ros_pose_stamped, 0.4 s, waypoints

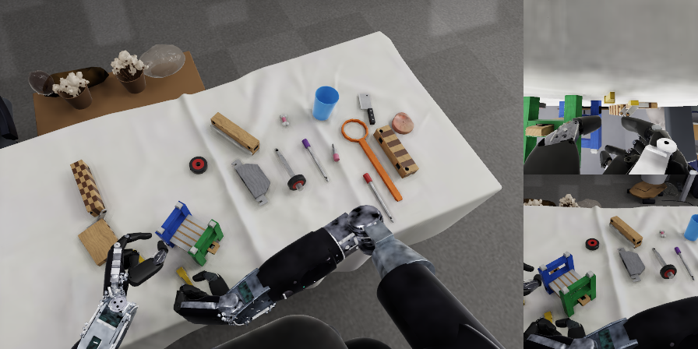R 285 83 28, 81 34 -47, -39 92 0, 21, tips 27 20 143, 16 64 141, 2 26 75, -14 30 76, -32 34 79. L 383 116 89, 53 -77 -35, 81 59 -6, 21, tips -15 26 140, -5 71 136, 6 33 70, 22 35 69, 39 39 69. Camera 125 -7 764, 41 -18 -89, -39 -92 1
right_pose: {position: {x: 0.2846, y: 0.0835, z: 0.0275}, orientation: {x: -0.171, y: 0.841, z: 0.101, w: 0.503}}
right_gripper: {position: 0.0215}
right_thumb: {thumb_x: 0.0275, thumb_y: 0.0204, thumb_z: 0.1428}
right_index: {index_x: 0.0162, index_y: 0.0639, index_z: 0.1408}
right_middle: {middle_x: 0.0018, middle_y: 0.0264, middle_z: 0.0746}
right_ring: {ring_x: -0.0144, ring_y: 0.0297, ring_z: 0.0761}
right_little: {little_x: -0.0317, little_y: 0.0335, little_z: 0.0787}
left_pose: {position: {x: 0.3832, y: 0.1155, z: 0.0887}, orientation: {x: 0.360, y: 0.740, z: -0.279, w: 0.496}}
left_gripper: {position: 0.0212}
left_thumb: {thumb_x: -0.0149, thumb_y: 0.0262, thumb_z: 0.1396}
left_index: {index_x: -0.0051, index_y: 0.0711, index_z: 0.1357}
left_middle: {middle_x: 0.0057, middle_y: 0.0330, middle_z: 0.0695}
left_ring: {ring_x: 0.0221, ring_y: 0.0346, ring_z: 0.0686}
left_little: {little_x: 0.0387, little_y: 0.0388, little_z: 0.0695}

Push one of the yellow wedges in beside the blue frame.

right_pose: {position: {x: 0.2978, y: 0.0897, z: 0.0029}, orientation: {x: -0.172, y: 0.841, z: 0.103, w: 0.503}}
right_gripper: {position: 0.0287}
right_thumb: {thumb_x: 0.0275, thumb_y: 0.0207, thumb_z: 0.1427}
right_index: {index_x: 0.0162, index_y: 0.0636, index_z: 0.1407}
left_pose: {position: {x: 0.3831, y: 0.1152, z: 0.0886}, orientation: {x: 0.361, y: 0.739, z: -0.279, w: 0.496}}
left_gripper: {position: 0.0278}
left_thumb: {thumb_x: -0.0147, thumb_y: 0.0270, thumb_z: 0.1393}
left_index: {index_x: -0.0051, index_y: 0.0704, index_z: 0.1355}
